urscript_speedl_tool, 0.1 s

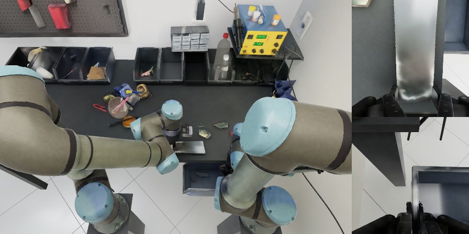R 261 989 322, -2 95 -31, -100 0 4, 10. L -25 891 445, -2 100 1, 1 1 -100, 55. Camera 928, 0 82 57, 100 1 0

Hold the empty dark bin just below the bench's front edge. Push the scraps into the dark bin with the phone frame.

speedl(in_tool([-0.003, -0.045, 0.003, 0.00, 0.00, 0.00]), a=5) # right
rq_move(255) # right
speedl(in_tool([0.008, -0.007, 0.001, 0.00, 0.01, -0.13]), a=5) # left
rq_move(211) # left
